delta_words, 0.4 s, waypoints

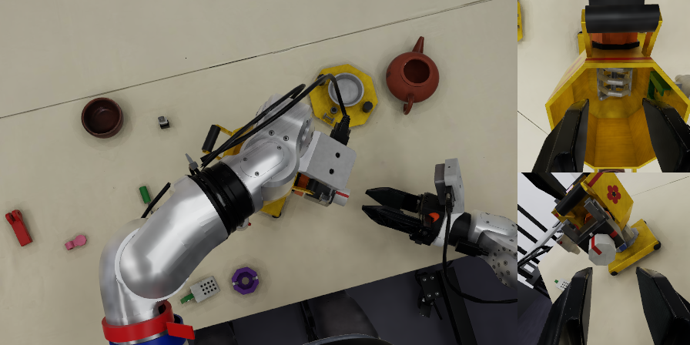R 157 742 121, -94 9 32, 30 64 70, 33. L 23 685 164, 1 100 2, -36 2 -93, 39. Camera 833, 0 98 21, 100 0 0

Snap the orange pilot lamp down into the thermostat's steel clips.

R right 36 up 20 away 51 tipaway 6 ccw 4 tipright 28 open 8 L left 43 up 23 near 62 tipnear 1 cw 11 close 10
